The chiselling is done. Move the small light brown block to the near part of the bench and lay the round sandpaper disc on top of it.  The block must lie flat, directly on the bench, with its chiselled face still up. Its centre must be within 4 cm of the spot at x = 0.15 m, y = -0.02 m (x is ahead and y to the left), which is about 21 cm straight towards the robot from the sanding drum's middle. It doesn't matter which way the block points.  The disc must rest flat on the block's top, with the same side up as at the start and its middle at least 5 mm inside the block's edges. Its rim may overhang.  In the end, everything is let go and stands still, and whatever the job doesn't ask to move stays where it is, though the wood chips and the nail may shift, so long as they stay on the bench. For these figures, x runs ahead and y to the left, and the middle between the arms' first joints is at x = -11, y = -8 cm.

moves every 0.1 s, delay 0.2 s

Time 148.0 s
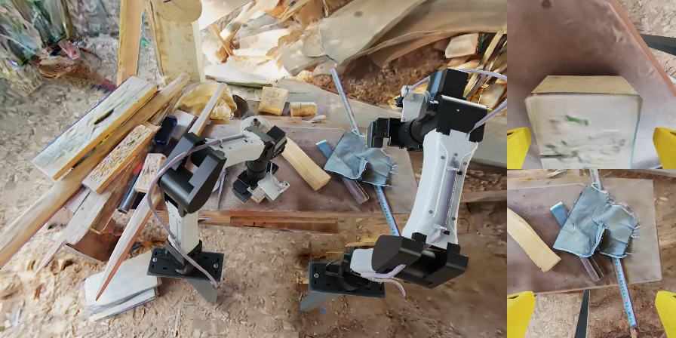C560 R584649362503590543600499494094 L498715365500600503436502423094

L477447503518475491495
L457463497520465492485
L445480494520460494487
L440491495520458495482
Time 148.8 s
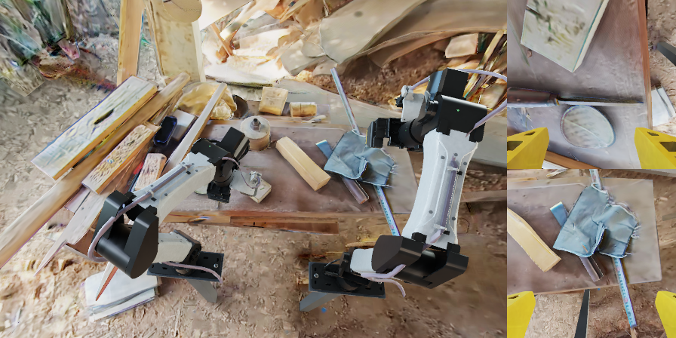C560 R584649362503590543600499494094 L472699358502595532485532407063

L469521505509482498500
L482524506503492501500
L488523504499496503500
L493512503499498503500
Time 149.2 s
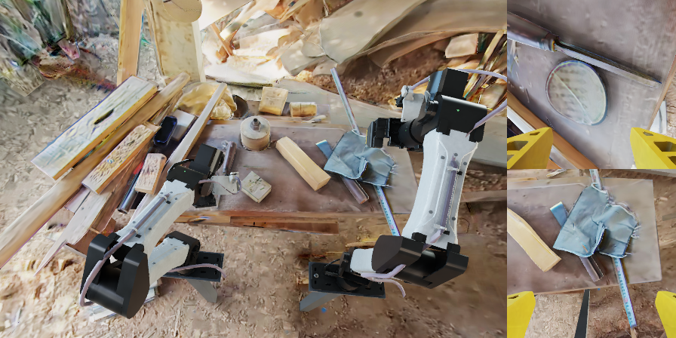C560 R584649362503590543600499494094 L458706357495589546514546412059

L496503502
L498497503503499501500
L498495504503499501500
L498495503503499501500
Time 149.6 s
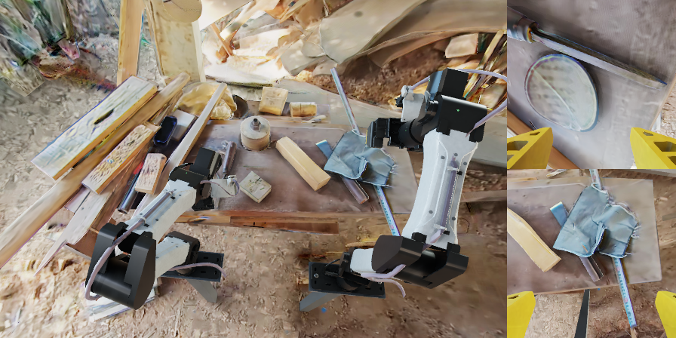C560 R584649362503590543600499494094 L456711356492590542515543411059

L498495503503499501500
L498495503503500501500
L499496503
L499497502
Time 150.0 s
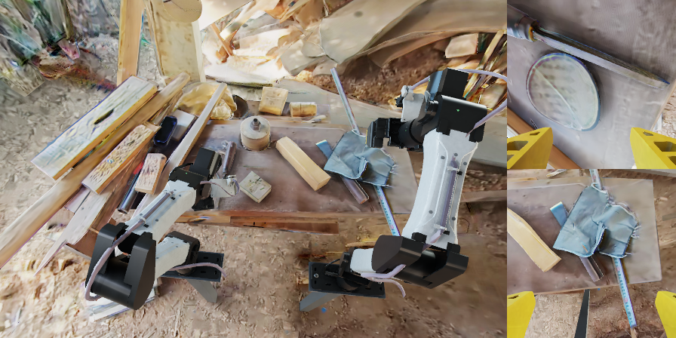C560 R584649362503590543600499494094 L456711357492590543515544412059

L500498501
hold
hold
hold
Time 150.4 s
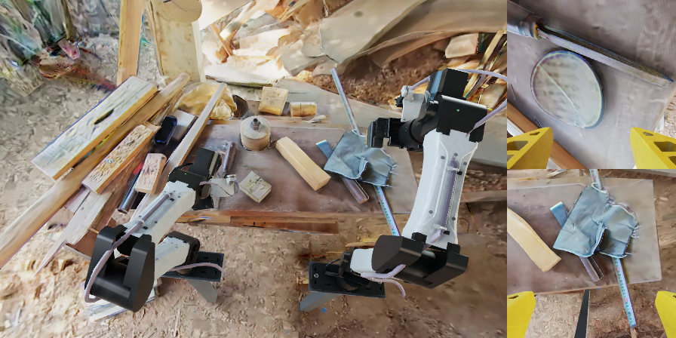C560 R584649362503590543600499494094 L455710357491589545515545412059

hold
L500503503
L500507504
L499512504
L498517500497499501500
L498518499497499501500
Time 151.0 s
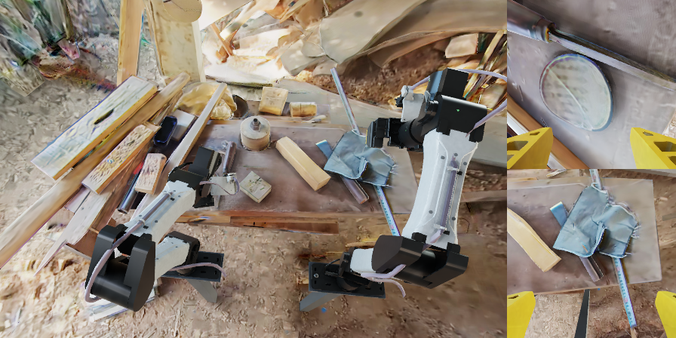C560 R584649362503590543600499494094 L456710359492588547515548414059

L498517498497499500500
L497516499497499500500
L497515500497500500500
L498514500497500501500
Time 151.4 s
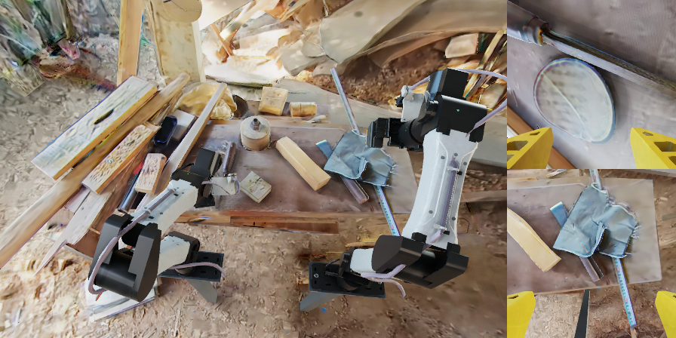C560 R584649362503590543600499494094 L456714361491588547515548414059

L498513499497500501500
L498510497497500500500
L499508496497500500500
L499506496
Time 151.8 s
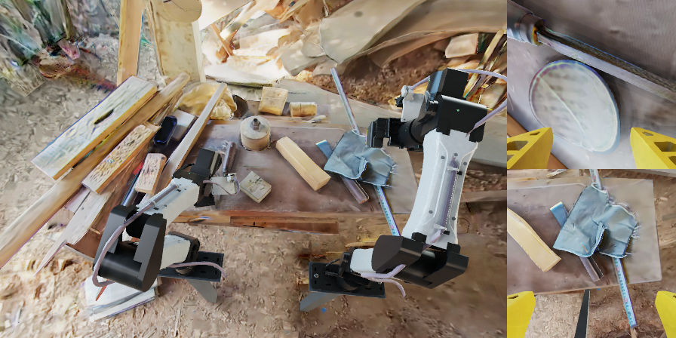C560 R584649362503590543600499494094 L455716362491588547515548414059

L499506496
L500506496
L500506496
L500505496
L500503498
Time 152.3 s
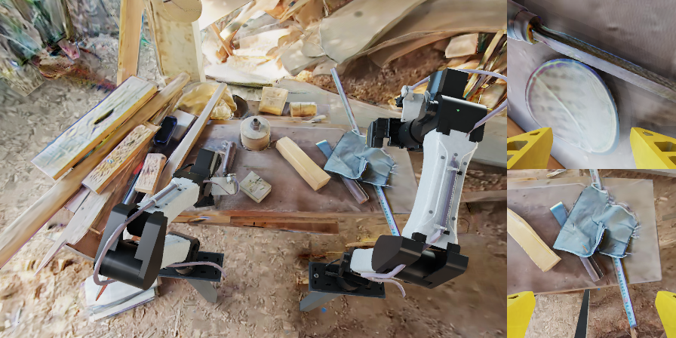C560 R584649362503590543600499494094 L455717362490588546515547413059

hold
hold
hold
L501502499499500499481
L500502499499500499482
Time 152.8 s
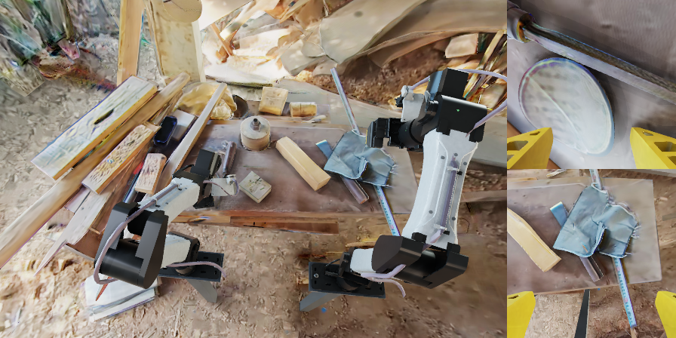C560 R584649362503590543600499494094 L455718362490588546515547413059

L500502500500500500474
L500501501501501500481
L500500500500501500479
L500500499500501500487
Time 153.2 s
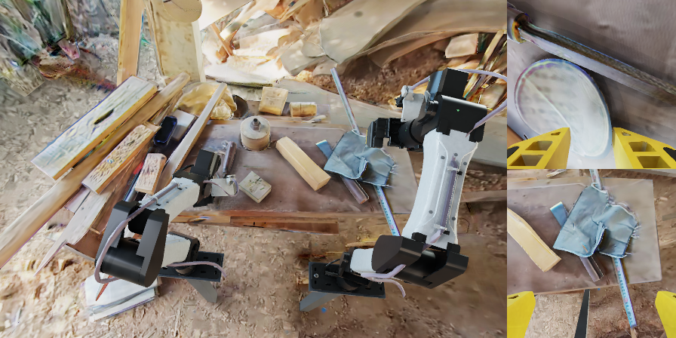C560 R584649362503590543600499494094 L455719362491589545515546413027

L500499500500500500486
L500499500500500501491
L500499500500500501493
L500499500500500501493
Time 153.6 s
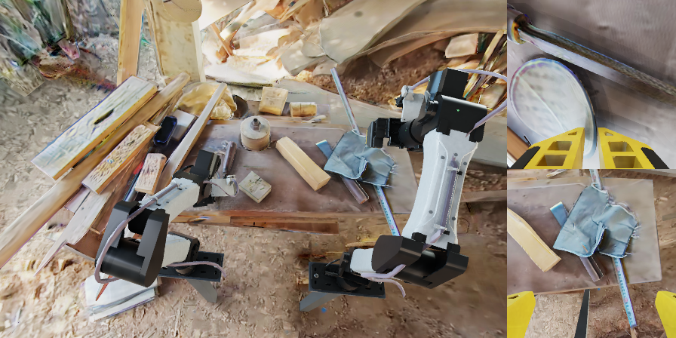C560 R584649362503590543600499494094 L455719362491589545515546413009

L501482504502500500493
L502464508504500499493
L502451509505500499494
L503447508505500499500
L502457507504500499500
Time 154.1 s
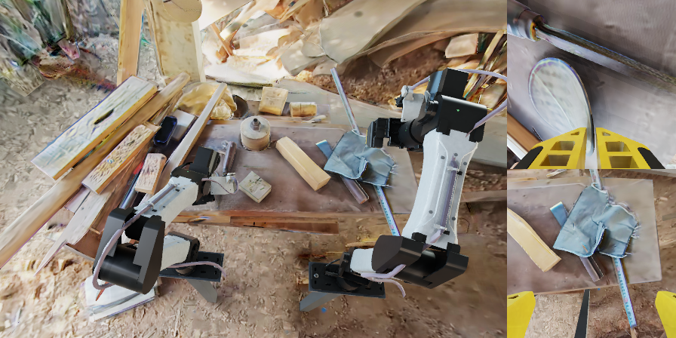C560 R584649362503590543600499494094 L455713361491589544515545412005

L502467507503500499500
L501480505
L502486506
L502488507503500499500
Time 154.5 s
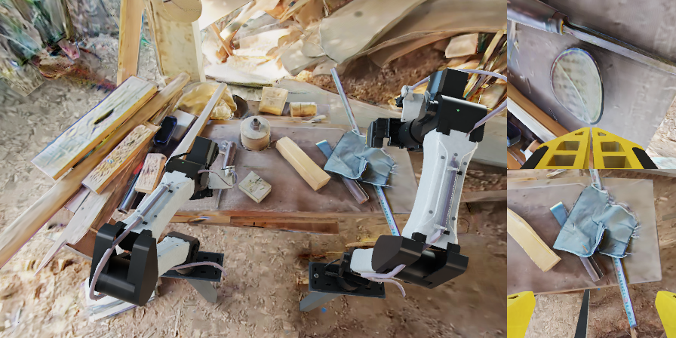C560 R584649362503590543600499494094 L454704360490590543515544411000

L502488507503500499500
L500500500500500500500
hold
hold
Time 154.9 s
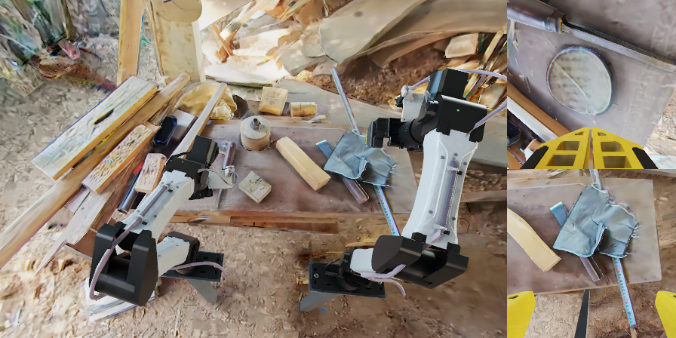C560 R584649362503590543600499494094 L454703360490590542515543411000

hold
L500512493500501500540
L500525486501502500540
L499526492502502500540
L499519502502500499518
L500509506502500500508
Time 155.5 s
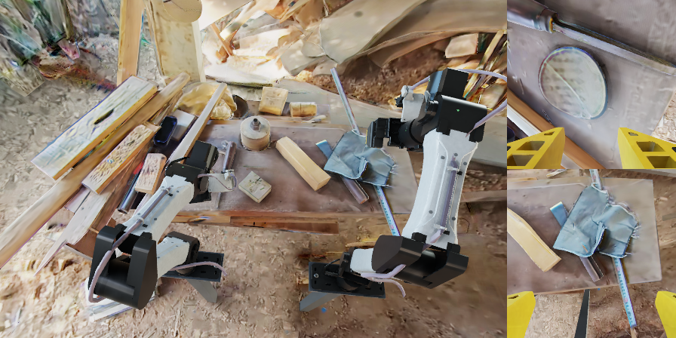C560 R584649362503590543600499494094 L454708358491590543515544412045

L499507499
L498506496
L499505497
L499504498
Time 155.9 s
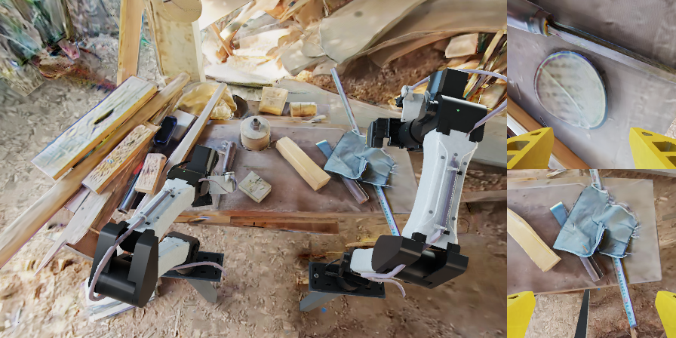C560 R584649362503590543600499494094 L454710360491589546515546413057

L499504498
L499503498
L499502499
hold
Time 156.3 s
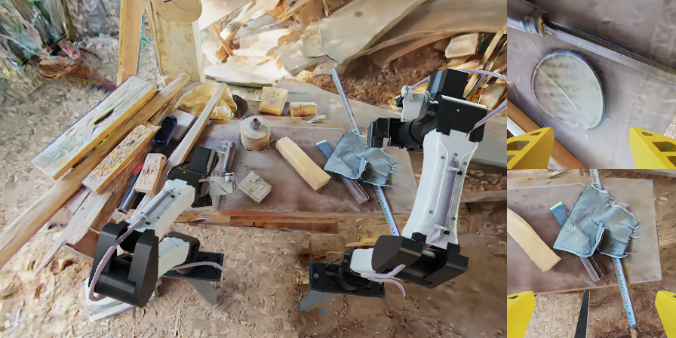C560 R584649362503590543600499494094 L454711359491589545514546412057

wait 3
L500503501
L500506503
L500510503
L499512503
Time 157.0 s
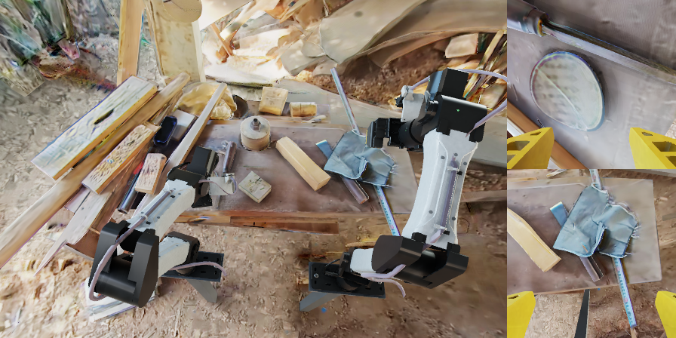C560 R584649362503590543600499494094 L454712360491588546514547413057

L498512502
L498512502
L499511503
L499510503
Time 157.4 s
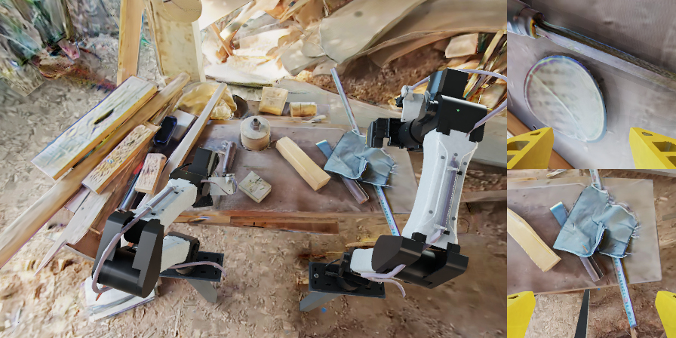C560 R584649362503590543600499494094 L454715361491588546514547413057

L499509503
L499508503
L500505501
L500506498
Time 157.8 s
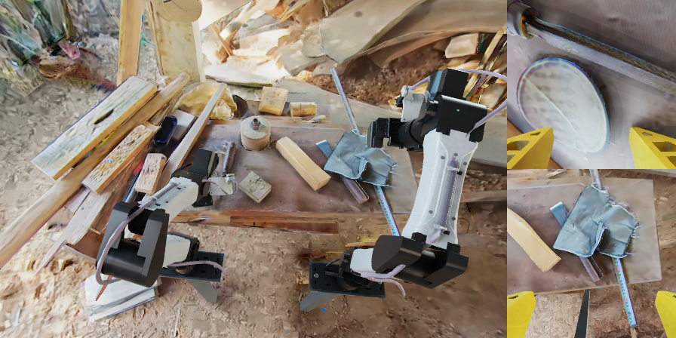C560 R584649362503590543600499494094 L454718363491588547514547413057

L500506496
L500506496497500499500
L500506496497500499500
L500506496497500499500
L500506496497500500500
L500506496497500500500
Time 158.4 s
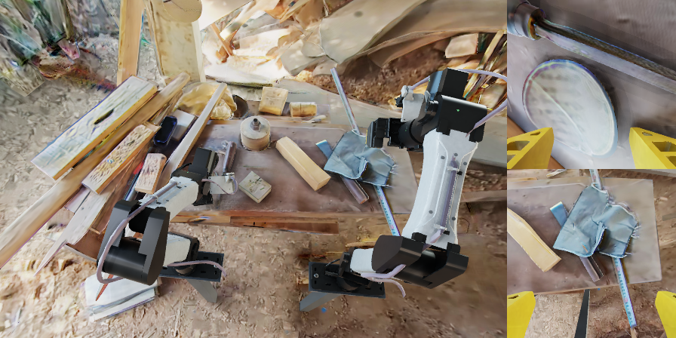C560 R584649362503590543600499494094 L454718364491588547514548414057

L500506496497500500482
L500507496497500500482
L500506497498500499474
L500504498499500499482
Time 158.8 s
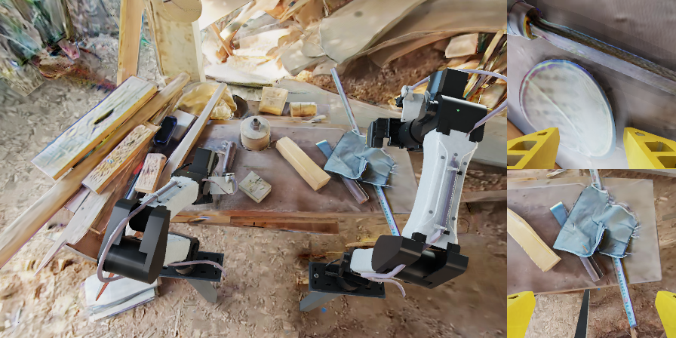C560 R584649362503590543600499494094 L454719364491588546514547413044

L501502498499500499479
L502500500500501499487
L502500500500501499486
L501500499499501499487
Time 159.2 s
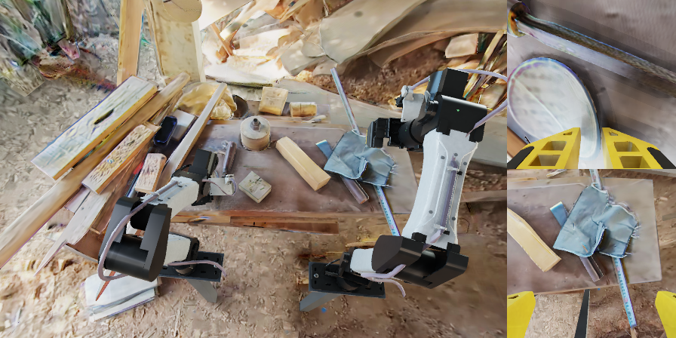C560 R584649362503590543600499494094 L453720363490589546514546413014

L501502497498500499489
L501503496497500499490
L503485501500500498490
L504467505502500498490
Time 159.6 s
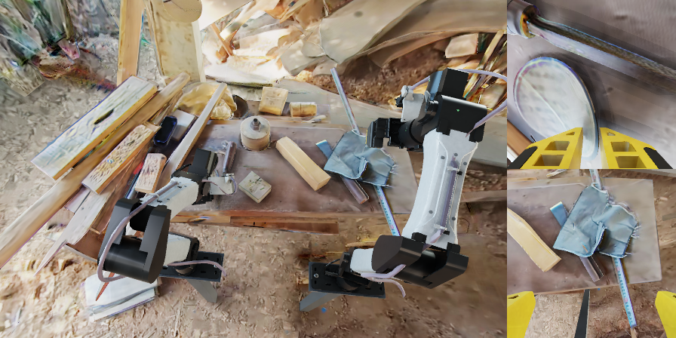C560 R584649362503590543600499494094 L453719364491588547514548413011

L504454506503500498491
L503453502502500498495
L502464499499500499500
L502473501499500499500
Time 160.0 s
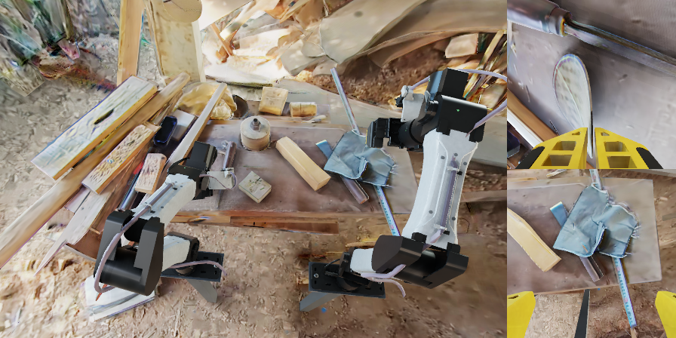C560 R584649362503590543600499494094 L453710364491588547514548413004

L503479506
L503484507503500498499
L503487507503500498499
L503487507503500498499
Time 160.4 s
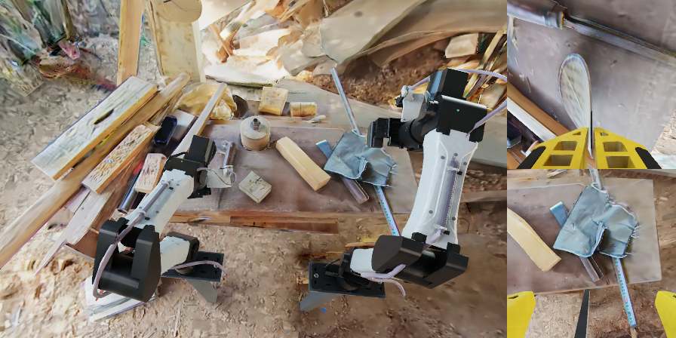C560 R584649362503590543600499494094 L453705361490590543513544411003

L503487507503500498499
L503487507503500498499
L503489506503500499499
L502494503
L501497501
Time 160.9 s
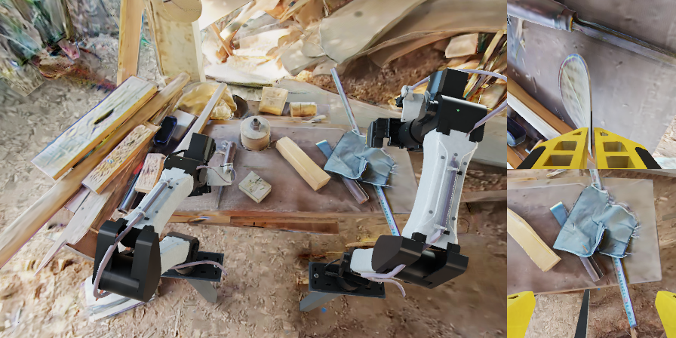C560 R584649362503590543600499494094 L453703363491589544514545412003

hold
hold
hold
hold
